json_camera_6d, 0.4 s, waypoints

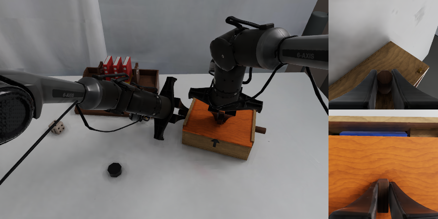R 145 16 573, 11 56 82, 94 21 -27, 12. L 50 8 629, 68 16 71, 22 -98 2, 16. Camera 485, -1 -74 -67
{"right": {"position": [0.145, 0.016, 0.573], "rotation": [0.325, -0.804, 0.499, 0.940, 0.214, -0.267], "gripper": 0.012}, "left": {"position": [0.050, 0.008, 0.629], "rotation": [-0.697, -0.142, 0.703, 0.216, -0.976, 0.017], "gripper": 0.016}}

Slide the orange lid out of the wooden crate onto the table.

{"right": {"position": [0.129, 0.048, 0.539], "rotation": [0.315, -0.802, 0.508, 0.943, 0.205, -0.262], "gripper": 0.000}, "left": {"position": [0.052, 0.009, 0.628], "rotation": [-0.692, -0.146, 0.707, 0.221, -0.975, 0.016], "gripper": 0.000}}
